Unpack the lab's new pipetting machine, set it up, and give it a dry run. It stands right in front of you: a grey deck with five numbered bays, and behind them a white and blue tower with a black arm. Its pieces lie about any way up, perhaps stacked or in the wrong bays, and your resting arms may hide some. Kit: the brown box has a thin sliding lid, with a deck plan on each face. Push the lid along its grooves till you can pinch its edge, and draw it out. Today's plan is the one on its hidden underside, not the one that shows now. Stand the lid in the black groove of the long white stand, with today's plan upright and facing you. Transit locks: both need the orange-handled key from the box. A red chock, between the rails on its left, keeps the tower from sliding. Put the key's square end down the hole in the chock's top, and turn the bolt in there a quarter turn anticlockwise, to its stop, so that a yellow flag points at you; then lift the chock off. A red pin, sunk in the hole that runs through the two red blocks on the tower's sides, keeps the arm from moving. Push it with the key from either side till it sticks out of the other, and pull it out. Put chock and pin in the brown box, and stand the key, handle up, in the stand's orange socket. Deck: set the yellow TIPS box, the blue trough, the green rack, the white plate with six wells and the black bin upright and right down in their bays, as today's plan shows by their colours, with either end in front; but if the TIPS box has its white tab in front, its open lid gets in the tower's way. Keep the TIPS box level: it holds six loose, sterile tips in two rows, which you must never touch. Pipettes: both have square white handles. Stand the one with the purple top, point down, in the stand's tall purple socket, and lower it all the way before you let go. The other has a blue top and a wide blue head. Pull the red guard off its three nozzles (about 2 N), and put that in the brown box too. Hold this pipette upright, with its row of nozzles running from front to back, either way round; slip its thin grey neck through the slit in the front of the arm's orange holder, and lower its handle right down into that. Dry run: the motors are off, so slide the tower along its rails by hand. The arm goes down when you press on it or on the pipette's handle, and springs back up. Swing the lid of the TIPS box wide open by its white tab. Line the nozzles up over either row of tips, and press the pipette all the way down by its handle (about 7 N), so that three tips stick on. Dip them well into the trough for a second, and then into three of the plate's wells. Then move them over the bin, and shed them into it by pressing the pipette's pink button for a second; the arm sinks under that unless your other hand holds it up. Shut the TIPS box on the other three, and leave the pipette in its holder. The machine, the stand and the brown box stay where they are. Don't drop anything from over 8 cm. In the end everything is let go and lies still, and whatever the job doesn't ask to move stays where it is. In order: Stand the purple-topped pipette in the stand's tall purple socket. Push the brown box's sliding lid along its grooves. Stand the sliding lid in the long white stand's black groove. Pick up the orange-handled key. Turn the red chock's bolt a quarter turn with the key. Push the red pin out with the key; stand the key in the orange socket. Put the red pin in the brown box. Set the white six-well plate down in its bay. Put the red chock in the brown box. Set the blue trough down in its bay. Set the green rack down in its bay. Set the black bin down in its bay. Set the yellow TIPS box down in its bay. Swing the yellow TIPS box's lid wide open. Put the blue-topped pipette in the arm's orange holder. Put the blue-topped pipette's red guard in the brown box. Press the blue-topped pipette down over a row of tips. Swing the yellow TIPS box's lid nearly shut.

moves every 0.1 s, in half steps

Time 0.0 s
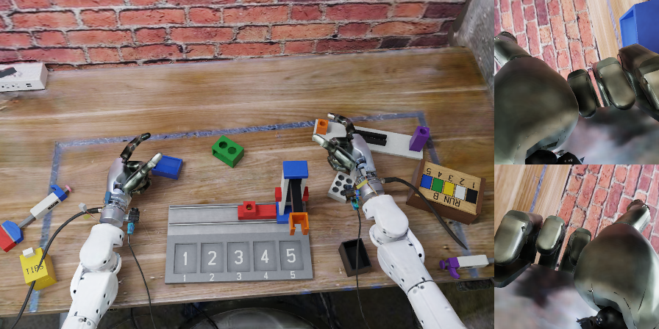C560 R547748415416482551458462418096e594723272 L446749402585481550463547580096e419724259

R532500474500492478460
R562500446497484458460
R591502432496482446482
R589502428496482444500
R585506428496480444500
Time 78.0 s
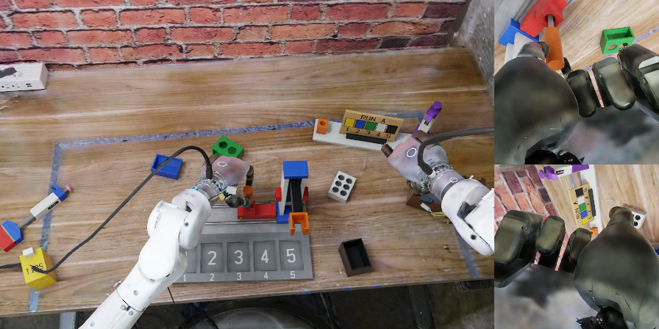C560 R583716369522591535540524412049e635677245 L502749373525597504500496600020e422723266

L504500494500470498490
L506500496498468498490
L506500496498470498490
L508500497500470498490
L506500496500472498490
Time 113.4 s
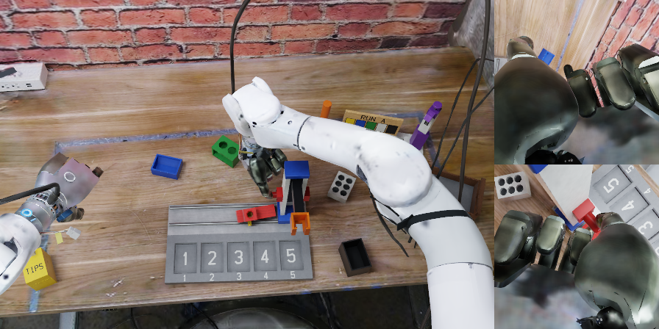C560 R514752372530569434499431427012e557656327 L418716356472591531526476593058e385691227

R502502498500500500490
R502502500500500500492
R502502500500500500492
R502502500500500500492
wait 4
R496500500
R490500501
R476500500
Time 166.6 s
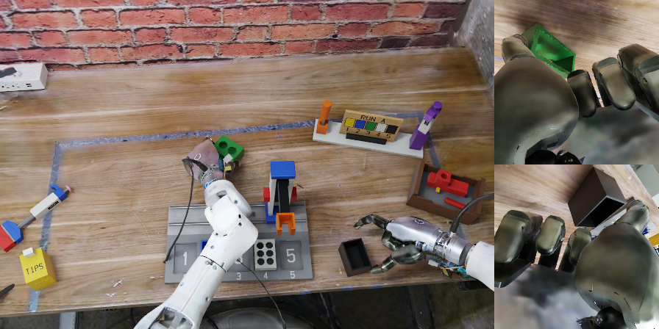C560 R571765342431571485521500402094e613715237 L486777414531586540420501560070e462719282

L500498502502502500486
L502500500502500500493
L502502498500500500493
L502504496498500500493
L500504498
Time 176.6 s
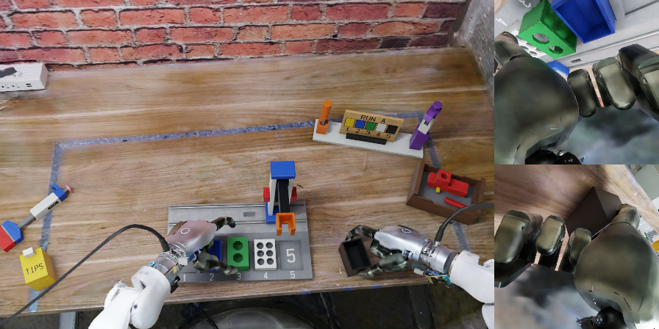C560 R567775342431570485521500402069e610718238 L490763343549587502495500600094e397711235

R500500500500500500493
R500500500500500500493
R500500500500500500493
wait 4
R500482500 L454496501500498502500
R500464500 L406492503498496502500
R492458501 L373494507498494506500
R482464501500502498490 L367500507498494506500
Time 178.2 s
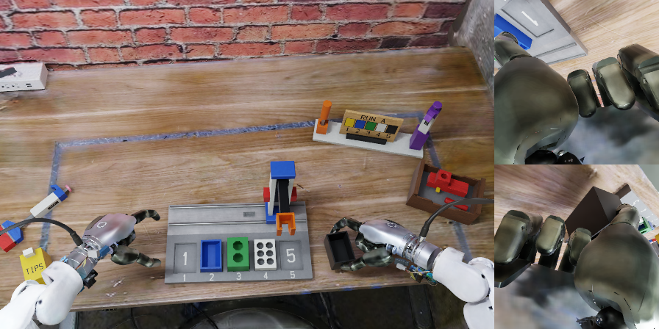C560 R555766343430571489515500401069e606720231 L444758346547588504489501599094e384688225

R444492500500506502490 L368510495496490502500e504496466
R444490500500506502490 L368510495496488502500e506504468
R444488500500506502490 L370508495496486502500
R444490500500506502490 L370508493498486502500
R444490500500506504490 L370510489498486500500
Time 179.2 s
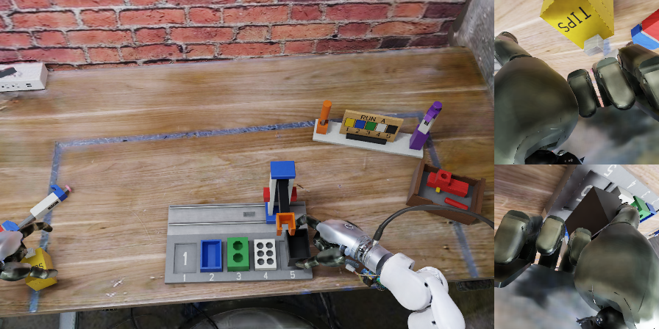C560 R530764344429570496505500400069e595725225 L384762340546587515468501595094e385688219

R476524500 L387542450506474496500
R490520499 L432532463502484498500
R494508500 L475518482498494500500
L500504496
L500504498
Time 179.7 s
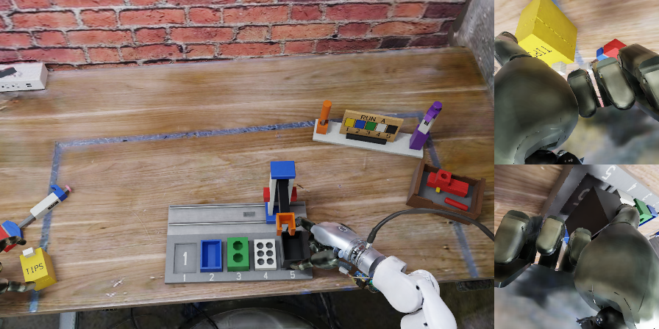C560 R528767344428570497504499400069e593725225 L373766334546587521460500591094e386691217

L500504498
L498504496
L498504496
L498504496
L498504496
L498504496
L500504498
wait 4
R504502500500504498490
R506506500498508498490
R502510498
R500514496
R500516498
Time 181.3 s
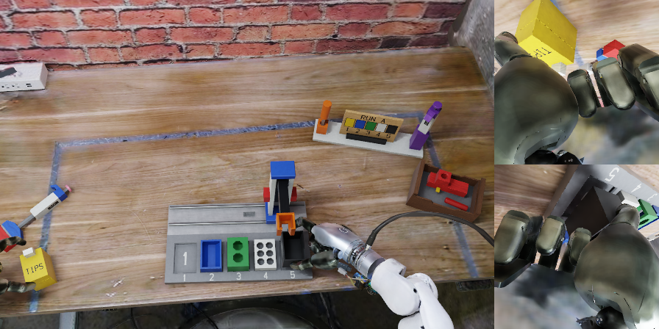C560 R529769344429570499501499400069e592726224 L373766334546587520460500591094e386691217

R500516496
R500512498
R500510498
R500510498
R500510500
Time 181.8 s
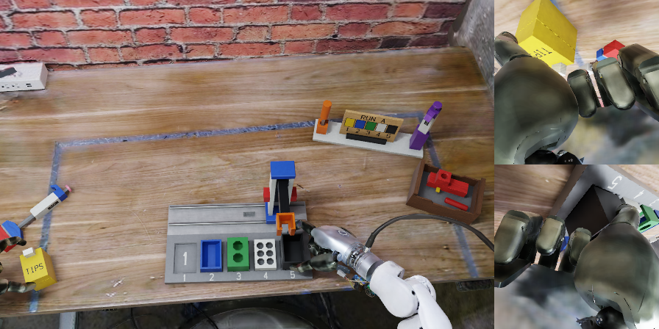C560 R529771344429570499501499400069e592726224 L373766334546587520460500591094e386691217

R500510500
R500508500
R500506498
hold
hold
hold
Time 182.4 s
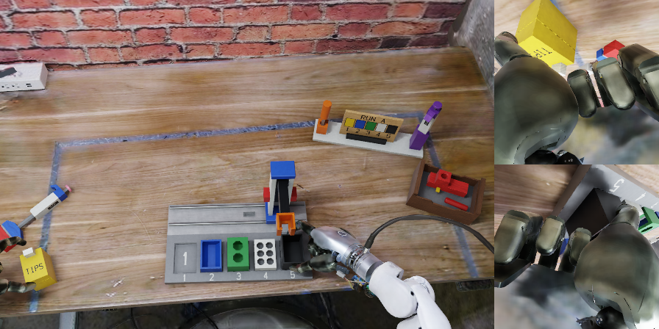C560 R529773344429570499501499400069e592726224 L373766334546587520460500591094e386691217

R500502500500500500531
R500502500500500500531
R500502498500500500518
R502500500
hold
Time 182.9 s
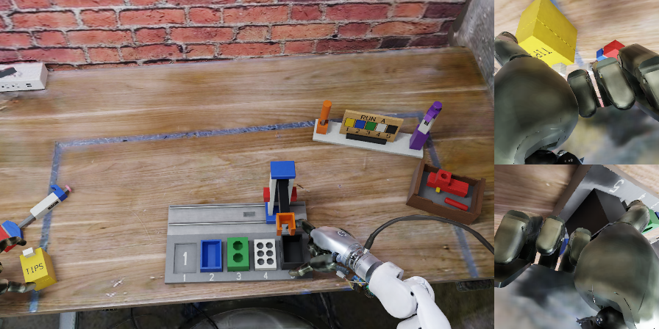C560 R529773344429570499501499400094e592726224 L373766334546587520460500591094e386691217

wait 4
R500478500
R500456500
R500440502
R500440500
R500464500
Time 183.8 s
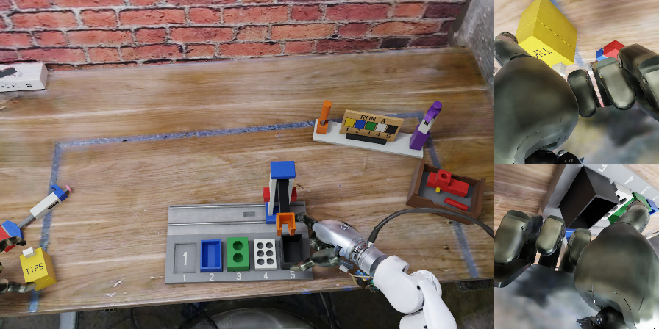C560 R529762344429570499501499400094e593725223 L373766334546587520460500591094e386691217

R500486502
hold
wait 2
L504514500
L508528501
L510538503502500498500
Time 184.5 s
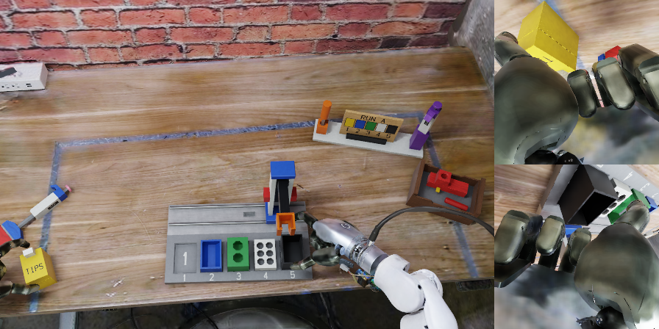C560 R529762344429570499501499400094e593725223 L374769334545587520460500592094e387692217

L510538505
L510538507
L509534509
L505518508
L500504506
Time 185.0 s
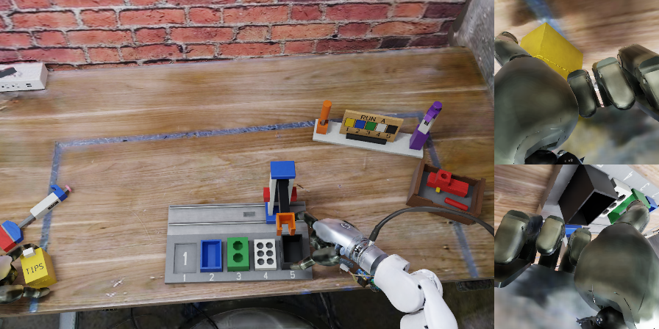C560 R529761344429570499501499400094e593725223 L377778335546586520460500592094e388697221

L498496504
hold
hold
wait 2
L498498502500500498463
L498498502500500498463
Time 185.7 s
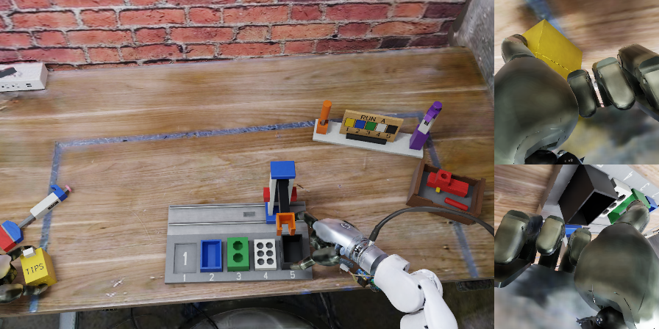C560 R529761344429570499501499400094e593725223 L377777335547586521460500592072e388697221

L498500502500500500486
L500500500500500500492
L500500500500500500492
L500500500500500500492
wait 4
L500482500
L500464500
L532454506500506502490
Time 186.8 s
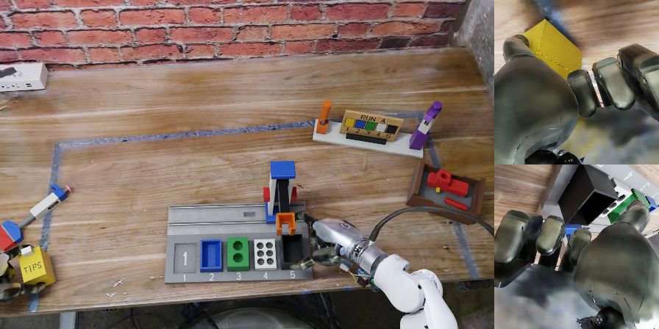C560 R529761344429570499501499400094e593725223 L377775335547586521460500591070e388695220

L566458509500510502490
L600472509500514500490
L608484507502514500490
L614490508502516500490
L614490510500516498490
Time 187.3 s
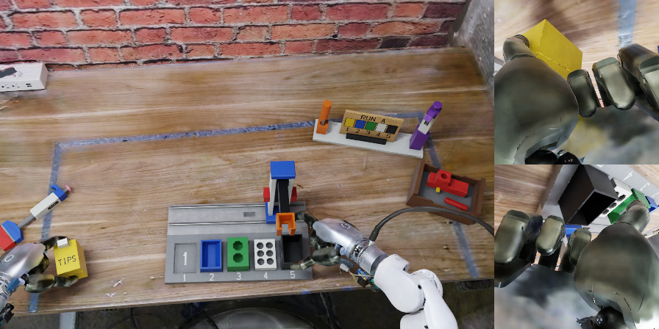C560 R529761344429570499501499400094e593725223 L400769337548586515470500595070e388692214

L614490510500514498490
L614490510500514500490
L618488510502516498490
L618490510502516498490
L615488514502516500490
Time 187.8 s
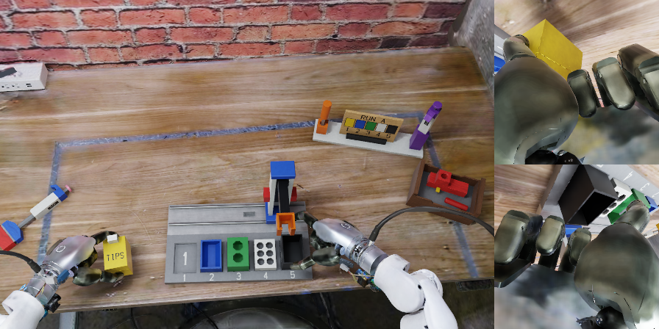C560 R529761344429570499501499400094e593725223 L427768339550586509482500598070e388694216

L615486516502516500490
L615484516502516498490
L615486514500516498490
L613488514502516498490
L611486516502516498490
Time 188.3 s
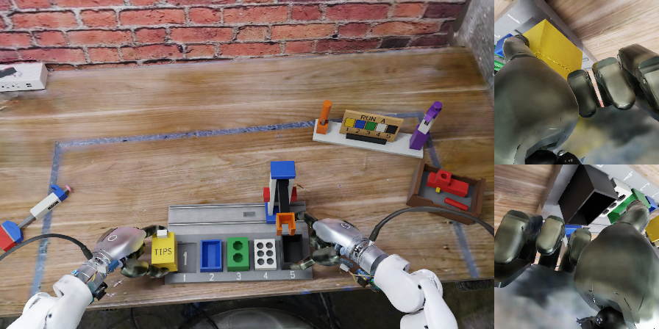C560 R529761344429570499501499400094e593725223 L454767342550586503494500600070e389699223

L573502513502510498490
L539516511
L512516507
L504504502
L500496504
